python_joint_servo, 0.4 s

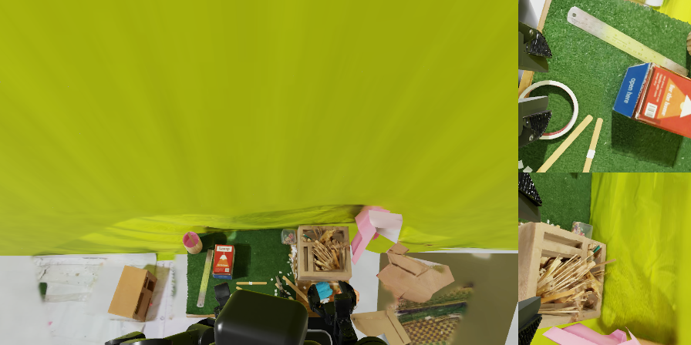R joints 47 -13 2 -118 -8 9 -1, 274 -232 204, 82 10 -57, 13 -99 0, 82. L joints -7 34 -75 -92 82 -9 60, 205 120 45, 33 9 -94, 27 -96 1, 29. Camera 59 21 1600, 41 -1 -91, -1 -100 1
right.servo_j([0.817, -0.226, 0.043, -2.052, -0.143, 0.153, -0.026])
right.gripper.move(0.082)
left.servo_j([-0.125, 0.592, -1.315, -1.598, 1.432, -0.150, 1.044])
left.gripper.move(0.029)

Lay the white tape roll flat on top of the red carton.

left.servo_j([-0.130, 0.580, -1.315, -1.571, 1.434, -0.144, 1.029])
left.gripper.move(0.030)
